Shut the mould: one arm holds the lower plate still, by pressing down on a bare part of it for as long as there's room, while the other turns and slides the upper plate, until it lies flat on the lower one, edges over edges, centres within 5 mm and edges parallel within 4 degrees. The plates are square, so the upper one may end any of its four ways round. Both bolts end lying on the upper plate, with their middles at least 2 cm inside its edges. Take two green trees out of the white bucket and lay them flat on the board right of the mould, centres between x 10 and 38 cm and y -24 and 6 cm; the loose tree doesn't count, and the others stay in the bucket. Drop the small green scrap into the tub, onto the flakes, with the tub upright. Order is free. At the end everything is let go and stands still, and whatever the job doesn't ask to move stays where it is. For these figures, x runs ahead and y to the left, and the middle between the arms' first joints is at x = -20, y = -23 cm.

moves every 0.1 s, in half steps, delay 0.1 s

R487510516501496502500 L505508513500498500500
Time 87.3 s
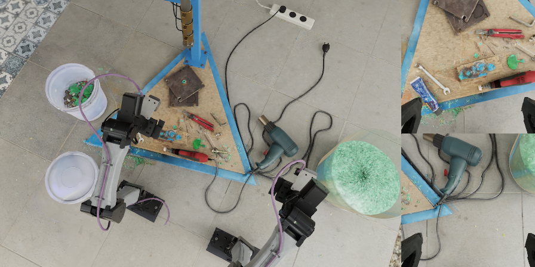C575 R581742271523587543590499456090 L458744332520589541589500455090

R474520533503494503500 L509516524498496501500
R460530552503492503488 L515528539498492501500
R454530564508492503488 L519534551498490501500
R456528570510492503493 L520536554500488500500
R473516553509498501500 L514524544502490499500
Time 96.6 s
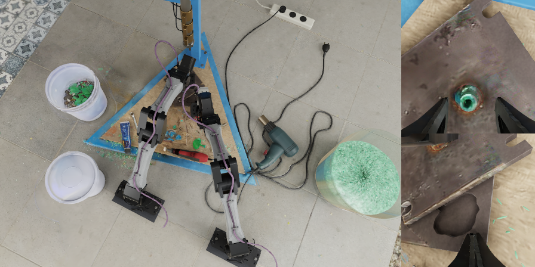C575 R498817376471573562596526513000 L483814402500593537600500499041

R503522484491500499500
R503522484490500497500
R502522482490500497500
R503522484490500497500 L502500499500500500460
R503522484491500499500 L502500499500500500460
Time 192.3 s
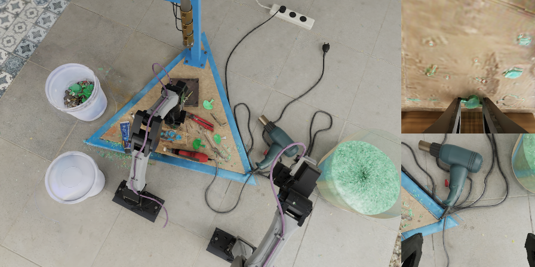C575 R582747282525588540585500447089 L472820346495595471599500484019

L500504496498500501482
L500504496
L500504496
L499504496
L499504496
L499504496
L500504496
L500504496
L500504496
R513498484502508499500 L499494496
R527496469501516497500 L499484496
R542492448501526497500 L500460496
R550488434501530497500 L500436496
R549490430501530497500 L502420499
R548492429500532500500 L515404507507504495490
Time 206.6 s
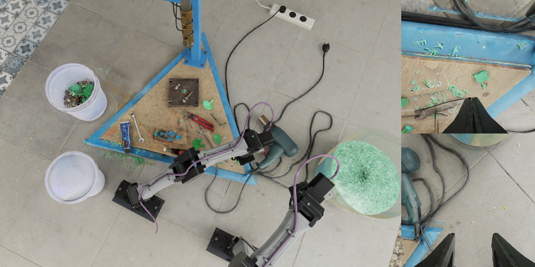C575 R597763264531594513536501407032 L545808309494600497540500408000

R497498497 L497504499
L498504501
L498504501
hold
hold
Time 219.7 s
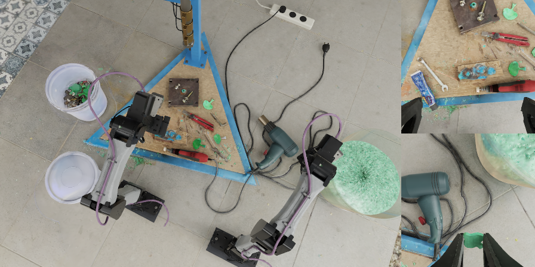C575 R608758292533593516554495416016 L461743333512590542595503468089

R553466510514494491490
R554464514515494490490
R563460513517496489490
R577458507520498486490
R561462509517498487490
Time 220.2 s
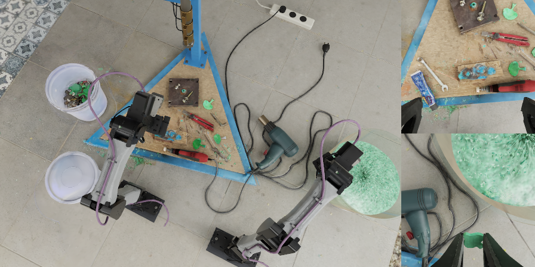C575 R622756288537591517551495414016 L461743333512590542595503468089

R561468509517496487490
R567468513518496487490
R568470515520496486490
R577484507518498487490
R578494509517494487490
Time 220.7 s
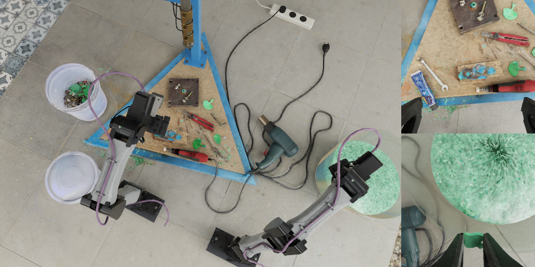C575 R635755282541590518547496412016 L461743333512590542595503468089

R559490520515492488490
R558502523515492488490
R560508524515490488490
R549502527515490488490
R551516521512492491490
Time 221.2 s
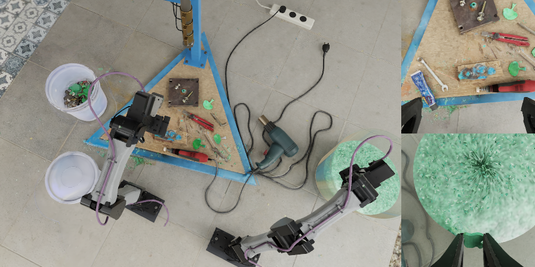C575 R646760279543588519546497411016 L461743333512590542595503468089

R546520521512492491490
R547518523512492491490
R536508523512492491490
R533502526512492491490
R530498527512492491490
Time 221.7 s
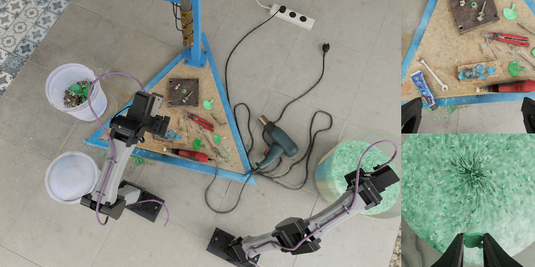C575 R653767277543588519546497411016 L461743333512590542595503468089

R530500527512492491490
R528502524511494494490
R526498522511494494490
R524496523511494494490
R523492526512494491490
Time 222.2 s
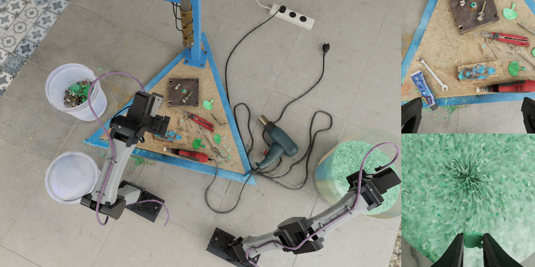C575 R656771277543588520546498411016 L461743333512590542595503468089

R525490527512494491490
R521488526512494491490
R517488528510492492490
R514486527510492492490
R512484527510494492490
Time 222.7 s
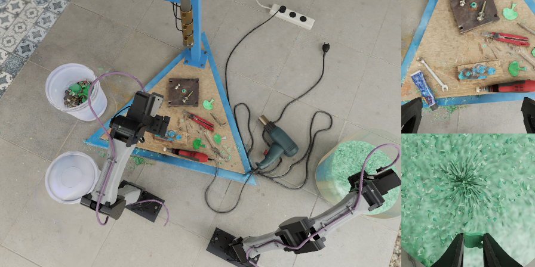C575 R658772276543588520546498411016 L461743333512590542595503468089

R511484528511494494490
R510484526511494494490
R509486524509494495490
R507484519506496493490
R506484515504498494490
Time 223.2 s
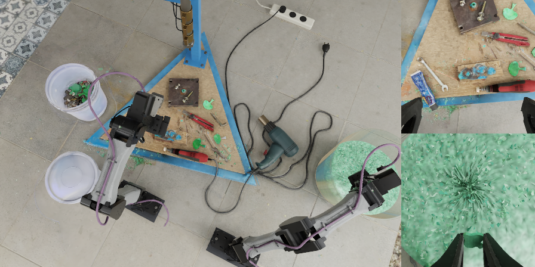C575 R659772278544587523547500412016 L461743333512590542595503468089

R504486509
R501490504
R499496503
hold
hold
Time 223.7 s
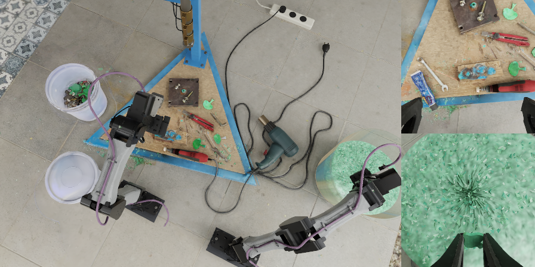C575 R660771279546585525548500412016 L461743333512590542595503468089

hold
hold
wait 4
R499500496500500500525
R499500496500500500525
R499500496500500500520
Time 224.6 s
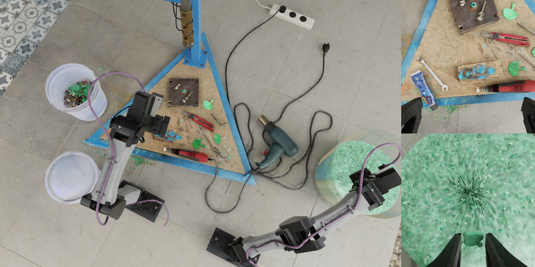C575 R660771279546585525548500412030 L461743333512590542595503468089

hold
hold
hold
R499482496502500499508
R496468495502500499508
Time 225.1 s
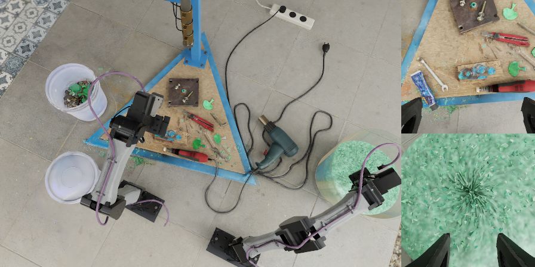C575 R660772279545586524548500412042 L461743333512590542595503468089

R489444493502500499520
R485420493502500499516
R478410487503500497520
R470418482503500497512
R456432474500500500513
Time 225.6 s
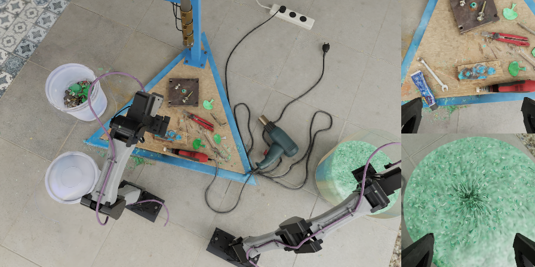C575 R659760279549583526548500412072 L461743333512590542595503468089

R451424472502500499508
R450410470503500497512
R450402470503500497508
R462426478
R473460485
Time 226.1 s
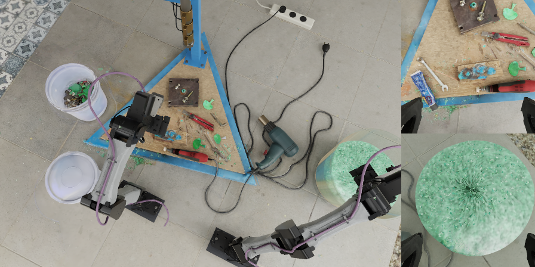C575 R652746275550582527548500412089 L461743333512590542595503468089

R481490488
R486500492
R490496495
R492494497
R495492498
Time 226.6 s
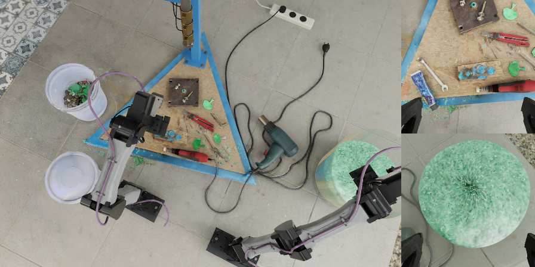C575 R650744274549583527548500412089 L461743333512590542595503468089

R497492499
R498496501
hold
hold
hold
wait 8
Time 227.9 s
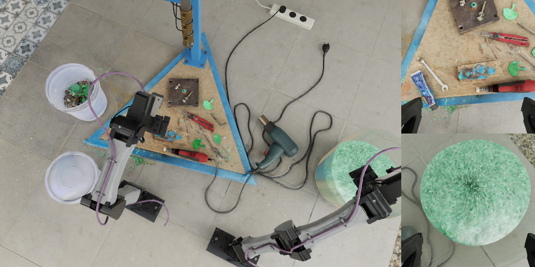C575 R649743274549583527548500412089 L461743333512590542595503468089

hold
hold
hold
hold
hold
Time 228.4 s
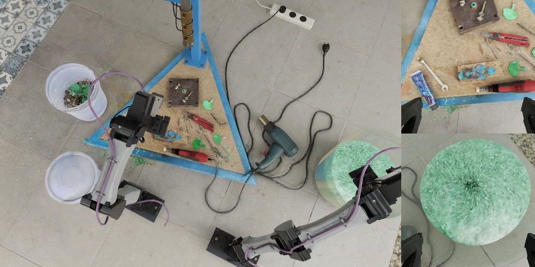C575 R649743274549583527548500412089 L461743333512590542595503468089

done
